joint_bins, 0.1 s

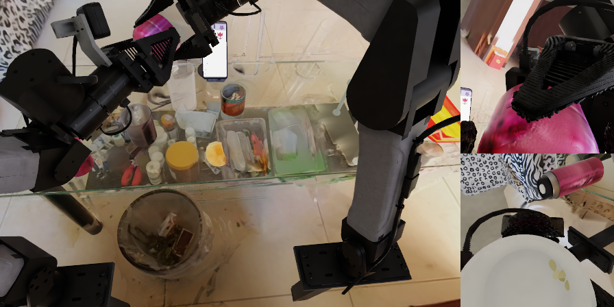R joints 28 112 113 -64 -60 48, 313 59 301, -20 87 -45, -19 -48 -85, 67. L joints -32 69 26 54 7 -31, 313 56 302, 76 -63 19, -63 -61 49, 94. Camera -102 -17 572, 56 -8 -83, -9 -100 3

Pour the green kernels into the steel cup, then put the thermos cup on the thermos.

128 128 128 128 128 128 70 128 128 128 128 128 128 146
